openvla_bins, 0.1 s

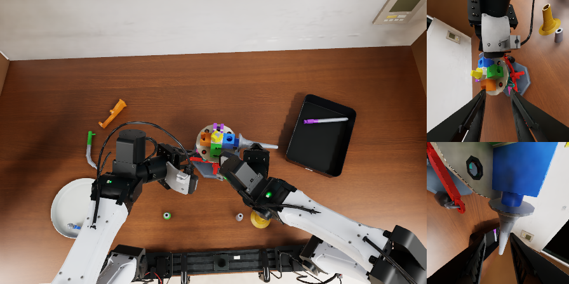R 122 28 798, 14 -53 83, -1 -84 -54, 39. L -60 48 740, 74 -15 66, -16 91 38, 40. Camera 903, 0 -37 -93

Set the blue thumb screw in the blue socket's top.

127 130 124 128 127 128 108 113 129 133 114 116 113 106
